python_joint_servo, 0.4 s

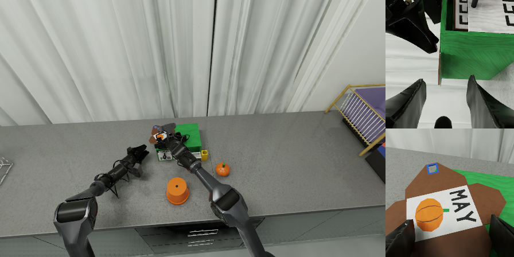R joints 35 132 -127 -21 30 34, 558 65 115, 79 35 -50, 35 -93 -10, 69. L joints 4 117 -63 57 -65 52, 505 167 92, 72 -69 -2, -1 2 -100, 37. Camera -50 -27 854, 66 -4 -75, -7 -100 0
right.servo_j([0.603, 2.311, -2.212, -0.374, 0.531, 0.598])
right.gripper.move(0.069)
left.servo_j([0.067, 2.045, -1.094, 0.992, -1.129, 0.909])
left.gripper.move(0.037)

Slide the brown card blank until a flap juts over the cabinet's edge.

right.servo_j([0.605, 2.321, -2.217, -0.355, 0.549, 0.594])
right.gripper.move(0.068)
left.servo_j([0.066, 2.041, -1.100, 0.988, -1.138, 0.904])
left.gripper.move(0.036)
